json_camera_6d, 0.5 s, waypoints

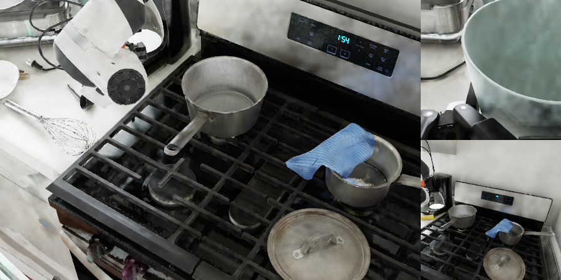R -227 -208 1346, -24 -33 91, 97 -17 19, 76. Camera 1008, 0 -69 -73
{"arm": {"position": [-0.227, -0.208, 1.346], "rotation": [-0.090, -0.927, -0.364, 0.967, -0.169, 0.192], "gripper": 0.076}}

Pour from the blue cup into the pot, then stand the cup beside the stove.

{"arm": {"position": [-0.240, -0.141, 1.415], "rotation": [-0.123, -0.930, -0.346, 0.964, -0.194, 0.180], "gripper": 0.037}}
